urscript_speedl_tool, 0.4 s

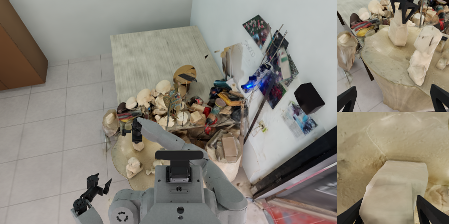R -245 1337 661, -21 98 -6, -10 3 99, 60. L -401 1252 361, 34 43 84, 92 1 -38, 89. Camera 1487, -1 83 56, 100 1 0

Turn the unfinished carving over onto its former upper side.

speedl(in_tool([0.013, -0.001, -0.034, 0.03, 0.08, 0.00]), a=5) # right
rq_move(202) # right
speedl(in_tool([0.000, 0.000, 0.000, 0.00, 0.00, 0.00]), a=5) # left
rq_move(2) # left
